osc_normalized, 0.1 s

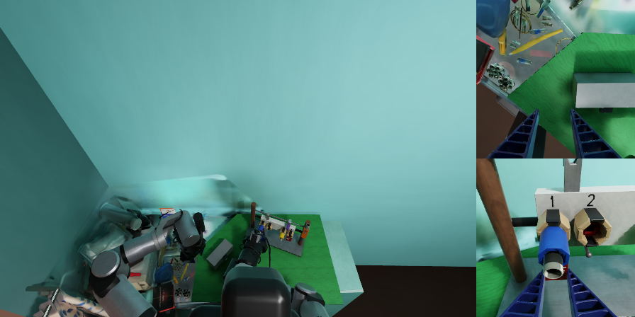R 506 -88 150, 91 -35 -23, -36 -93 0, 27. L 339 215 222, 2 3 -100, 78 -63 0, 40. Camera -65 0 1267, 71 3 -71, 2 -100 -2

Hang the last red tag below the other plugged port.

[-0.023, 0.005, -0.001, 0.000, 0.000, 0.000, 1.00, 0.000, 0.000, 0.000, 0.000, 0.000, 0.000, 0.23]
